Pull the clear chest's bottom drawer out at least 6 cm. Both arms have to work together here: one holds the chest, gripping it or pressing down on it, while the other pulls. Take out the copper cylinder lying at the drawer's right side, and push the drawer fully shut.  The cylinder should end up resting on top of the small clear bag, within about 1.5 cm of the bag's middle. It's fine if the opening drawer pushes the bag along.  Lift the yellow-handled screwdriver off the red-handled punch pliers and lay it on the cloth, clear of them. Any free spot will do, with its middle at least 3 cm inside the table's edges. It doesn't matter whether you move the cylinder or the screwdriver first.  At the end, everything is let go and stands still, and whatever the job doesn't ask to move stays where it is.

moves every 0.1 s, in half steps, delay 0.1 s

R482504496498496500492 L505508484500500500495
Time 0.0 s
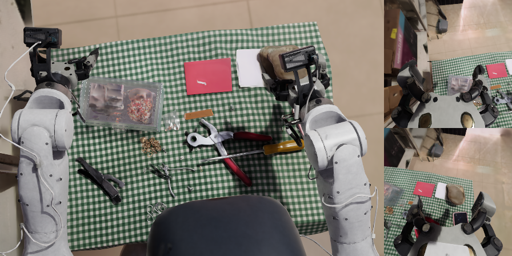C581 R552772329480554582596496526121e584768210 L431769337500557582600502499120e424760212

R466510495498492498492 L510518471498502500495
R435518490496486498478 L517534447496504500485
R413524487492480497482 L522542430496504500488
R391528481490474497468 L527552416494504499480
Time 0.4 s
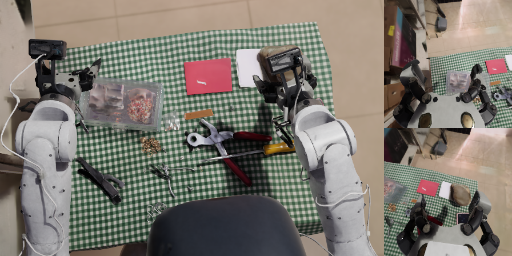C581 R540776327473557577593496535099e582768212 L434774328501559581600502497106e425761203

R383528482492474497476 L528554412494504501486
R375530479490472497464 L530554410494504501479
R373532479490472495476 L530556410494504499486
R375530481492472495465 L530556410494504499479
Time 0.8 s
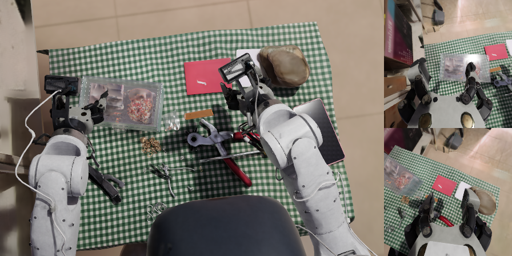C581 R516782323461563567585496553056e576769218 L440784311503561579600502495082e426761185

R375532479490470497475 L530556408492504499486
R379532480490474495467 L530554408492504499479
R383530480492476495478 L530554410494504499486
R395530483494482498483 L530564426494504499484
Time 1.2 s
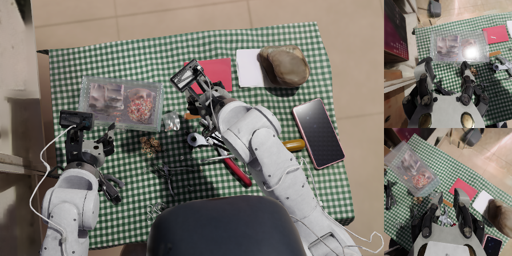C581 R491789318451568554573498568016e567769226 L445794293505564577600502492057e428757169

R411532488496488500493 L531572442494504499490
R423532487498494500500 L526572474496502500493
R431530488 L524572498
R439528487 L519562514
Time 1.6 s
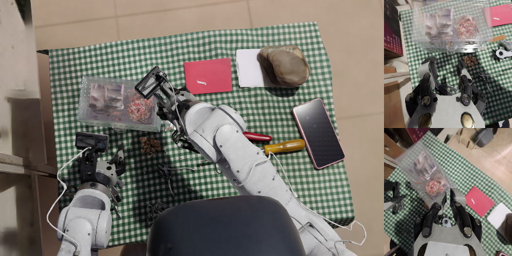C581 R477794316449569551570499571008e559768229 L450806287506565576600502490047e430754163

R445526489 L517554517
R468516495 L509530511
R490504497 L506510504
hold
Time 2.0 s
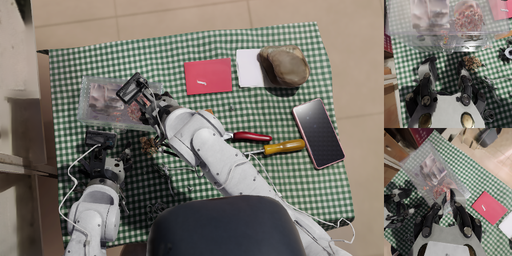C581 R468798314449570551569499572008e554767229 L452815289506566575600501490047e432757166

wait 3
R500506502 L503510510
R500512500 L504520520
R500512500 L503516516
R500514498 L503510514
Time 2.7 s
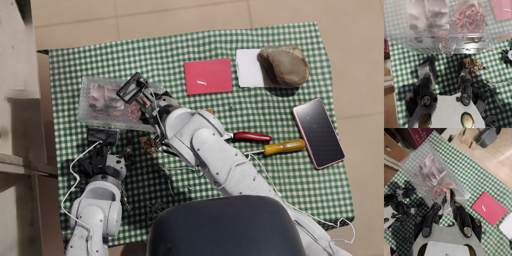C581 R468799315449569551570499572008e554767229 L453818292506565575600501491047e433758169

R500514498 L505510514
R502514498 L505508516
R502512496 L503506512
R502516496 L503504512
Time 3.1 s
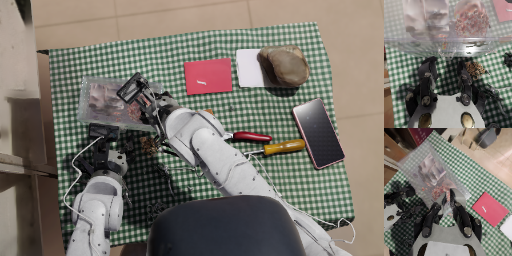C581 R468800315449569551570499572007e554767229 L453819295506565575600502491047e433759172

R502520496 L503502512
R502524494 L503502514
R505526492 L503502512
R505524492496498496500 L501502506498500500460
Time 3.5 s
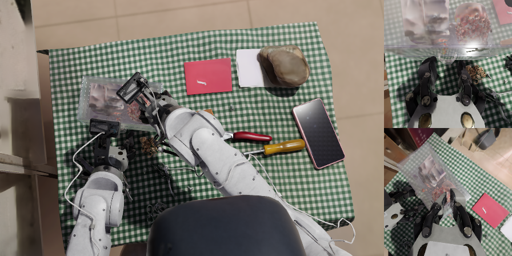C581 R467800316448567552570498572007e554767229 L454820297506565575600502491047e434760174

R507524491494498496500 L502500502498500500460
R507524491494500496500 L502498502500502500467
R507524491494500496500 L502498500502502500475
R507524491494500496500 L502498500502500500475
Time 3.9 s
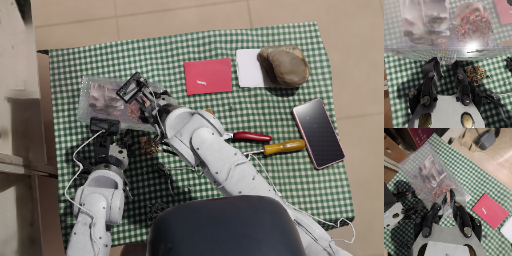C581 R467800316448567552570498572007e554767229 L454820297506566575600502490026e434761175

R507524491494500496500 L502498500500500500475
R507524491496500496500
R507524491496500496500
R507524491494500496500
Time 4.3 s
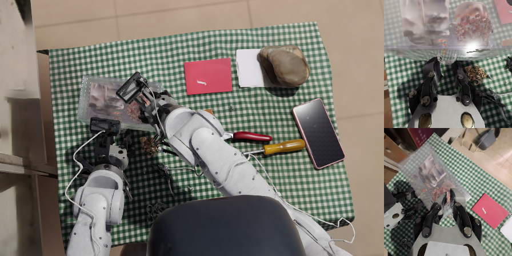C581 R467800316448567552570498572007e554767229 L454820297506566575600502491026e434760174

R507524491494500496500
R507524491494500496500
R507524491494500496500
R507524491494500496500
R507524491
R507524491 L500498496
R507524491 L499498490
R507524491 L499500486
R507524491 L499500486
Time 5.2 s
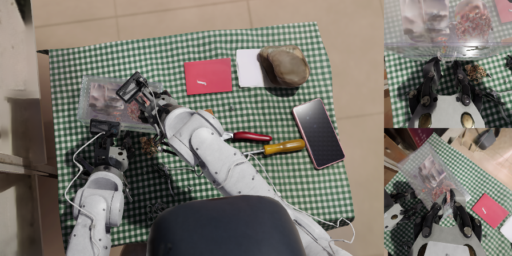C581 R467800316448568552570498572007e554767229 L453820295506566575600502490026e433760173

R507524491 L499498486
R507524491 L499498486
R507524491 L499500486
R507524491 L499500486
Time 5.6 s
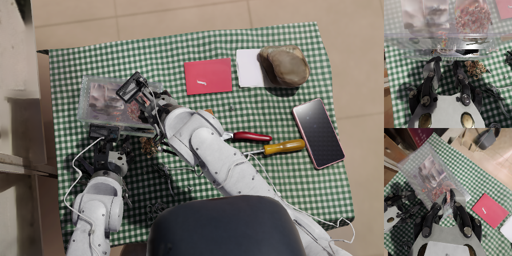C581 R467800316448568552570498572007e554767229 L453820293506566575600502490026e433759170

R507524491 L499500486
R507524491 L499500486
R507524491 L499500484
R507524491 L499500484
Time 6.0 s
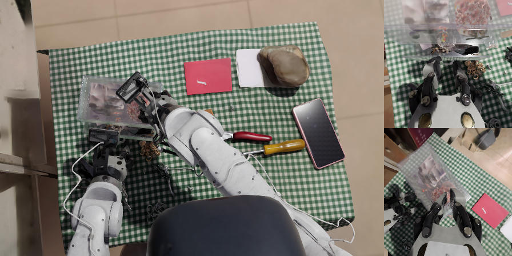C581 R467800316448568552570498572007e554767229 L453820290506566575600502490026e433758168

R507524491 L499500486
R507524491 L499500486
R507524491 L499500484
R507524491 L499500484
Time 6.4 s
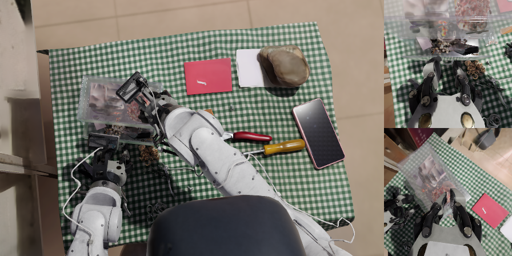C581 R467800316448568552570498572007e554767229 L453820287506566575600502490026e432756165

R507524491 L499500484
R507524491 L499500486
R507524491 L499500486
R507524491 L499500484
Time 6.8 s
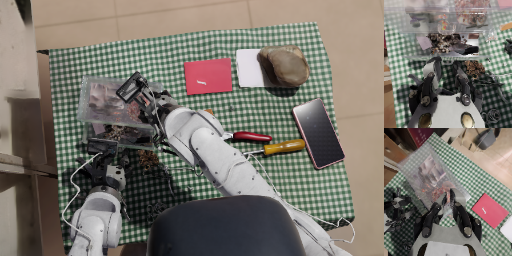C581 R467800316448568552570498572007e554767229 L452820284506566575600502490026e432755163

R507524491 L499500484
R507524491 L499500486
R507524491 L499500486
R507524491 L499500484
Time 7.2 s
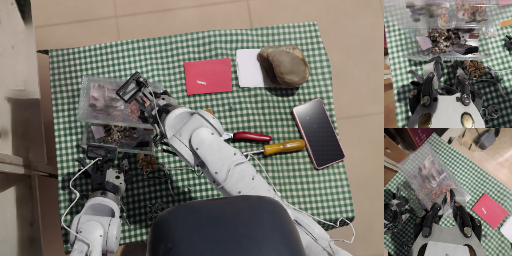C581 R467800316448568552570498572007e554767229 L452820282506566575600502490026e432754161

R507524491 L499500484
R507524491 L497500484
R507524491 L497500486
R507524491 L497500486
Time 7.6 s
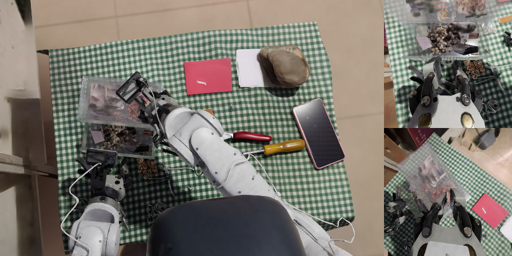C581 R467800316448568552570498572007e554767229 L452820278506566575600502490026e431752158

R507524491 L497500486
R507524491 L497500486
R507524491 L499500490
R507524491 L498500496
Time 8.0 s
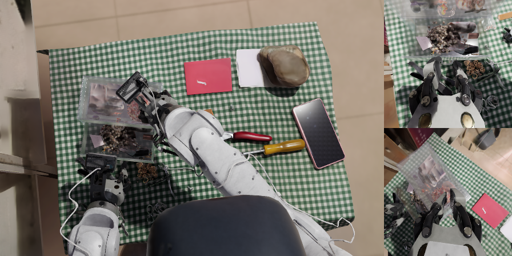C581 R467800316448568552570498572007e554767229 L452820276506566575600502490026e431751156

R507524491
R507524491
R507524491
R507524491
R507524491
R507524491
R511500485 L498500500500500500514
R518474479 L498500500500500500512
R541454485498492498500 L498478496501516508509
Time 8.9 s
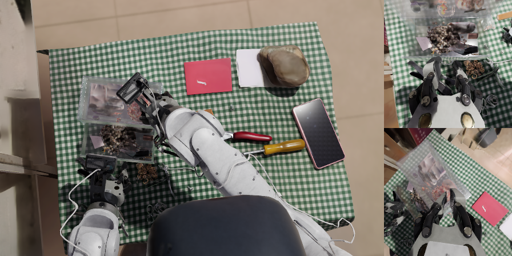C581 R470799314450571550570498572007e556767229 L452819276507565575599501490035e429750156

R563440493500486500500 L499460490499530516500
R604468505501480494513 L500458496500540522500
R624492510499474492513 L504466504502546526500
R639506518497474490518 L505476510502548528494
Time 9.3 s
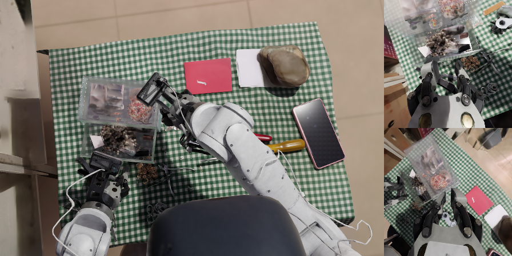C581 R484791312445572542559498581015e565768230 L453813275517567573594513467036e420747157

R637502520499472490512 L509478515502550526494
R637500518501472490516 L509482515500550526493
R637502516499474490511e618458530 L506484519502548528500
R632512503499472490513e626446525 L510488521502548526495
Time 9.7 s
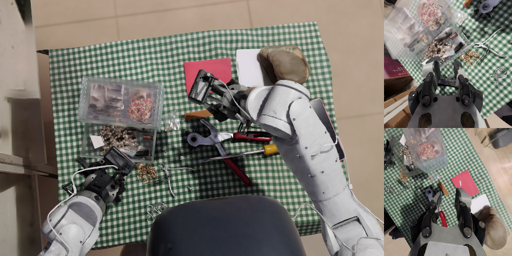C581 R513792314441576526536497593037e587763233 L455808277531571563568530433028e406745167

R633524493499470486509 L512492521502548526500
R619536468497470488509 L512504527502548528495
R608540453497470490505e592442480 L518514530502548526500
R592552434495472490500e587442471 L521522534504546526500
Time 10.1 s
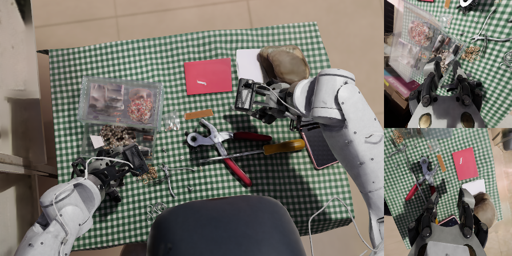C581 R537797309441580512513495599049e608752233 L458809280538577551533540414023e400746181

R585560423495474488500 L523528536502546526500
R571560416495474490500 L525530536500546524500
R569558418495474490500e575402496 L525526538502546524500e485488601
R556548430495478490500 L512514523503526514500e480478571
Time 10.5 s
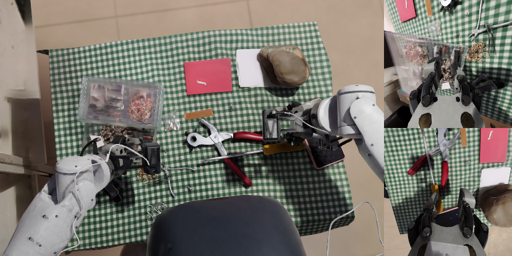C581 R552809293446584499494497600049e623739230 L463814287540584538495543410023e398747196

R544536450497484492500 L495504512501506506500
R518516473498492498500 L494504501
R507506489 L496504502e495494508
L496504502e495494508
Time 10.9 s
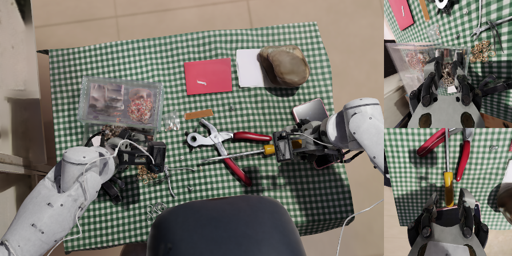C581 R558813287449586495487499599049e628731229 L463815288539584537491544411023e396745203

L494504503
L498502502
hold
hold
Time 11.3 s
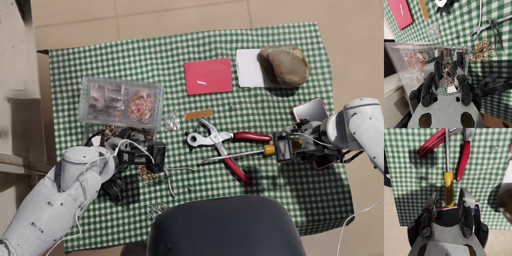C581 R558813287449586495487499599049e628730229 L462815288539584537491544411023e396744203

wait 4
L503512506
L509524511
L509518507
L509514507e496492524
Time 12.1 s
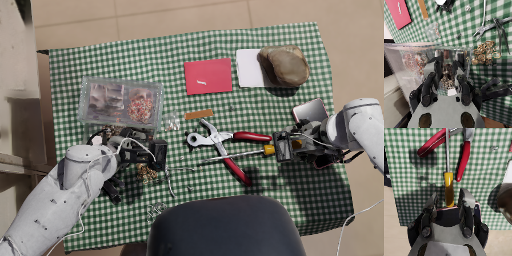C581 R558813287449586494487499599049e628730229 L463818289538584537491544410023e397745205

L509516509e494490528
L503516506
L506512504
L509510507
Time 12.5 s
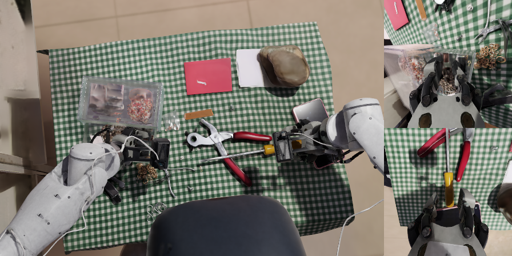C581 R558813287449586494487499599049e628730229 L465821291538585537491544410023e397744209

L508510505
L506510504e498494518
L508512505e498492520
L502508504
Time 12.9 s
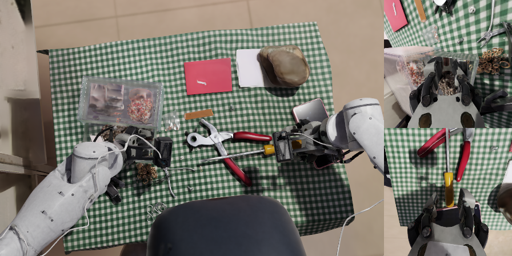C581 R558813287449586494487499599049e628730229 L466823292539584538491544411023e397744210

L502504500
L500504498
L500504498
L500504498
L500504498
L500504498
L500504498
L500504498
L500504496500500502494
L501504494500500502494
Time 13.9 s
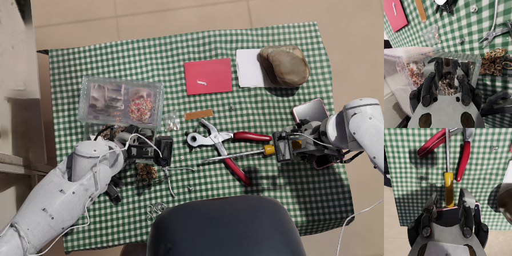C581 R558813287449586494487499599049e628730229 L466823292538584538491544411020e397744211

L501502492498502500495
L503502492
L501502494
L500502496
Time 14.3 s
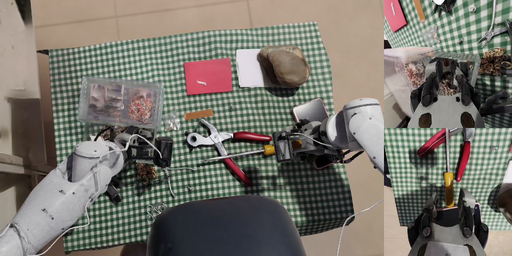C581 R558813287449586494487499599049e628730229 L466823292538584537491544411016e397744211

L500502496
L500502496
L500502496
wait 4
L500502500
L500502500500500500485
L500500502500500500485
L500500502502498500488
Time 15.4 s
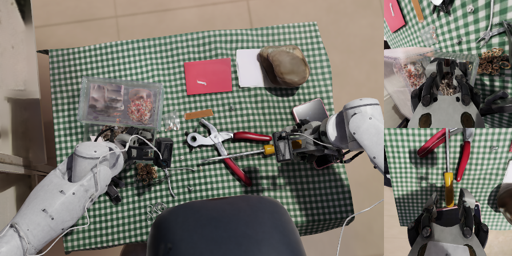C581 R558813287449586494487499599049e628730229 L466824291539585537490543410013e397744211

L500500502502498500488
L500500500500500500488
L492480495
L487458489
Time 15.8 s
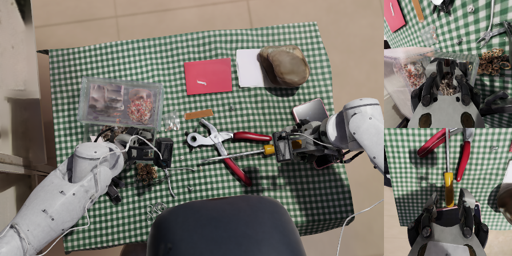C581 R558813287449586494487499599049e628730229 L466823291539585537490543410013e396743211

L489436491502494500490
L497424494502488500490e475474490
L506442495502476498490e489490489
L512466499504468500490
